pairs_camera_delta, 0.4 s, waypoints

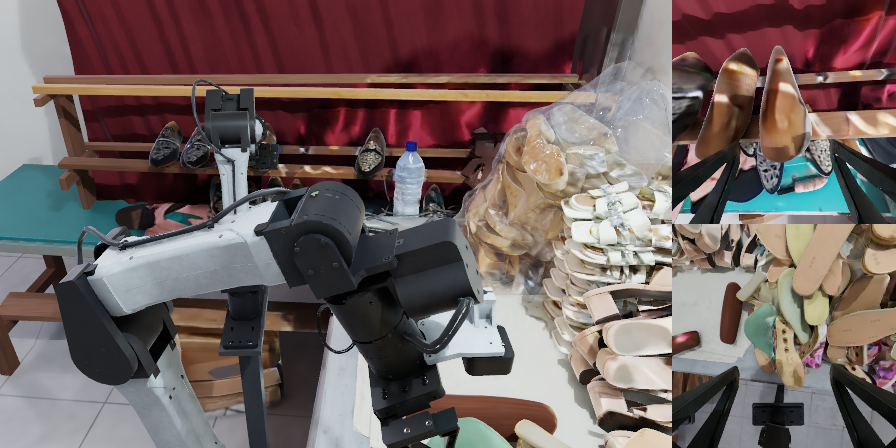R 99 189 568, 45 74 50, 3 54 -84, 98. L -220 -184 1534, 5 -5 100, 100 6 -5, 94. Camera 763, 0 -85 -52

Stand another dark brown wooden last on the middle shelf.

R: position x=+0 y=+0 z=+0 | L: position x=-7 y=-25 z=-99 rotation rx=+2.8 ry=+1.0 rz=+0.6 grip=+1
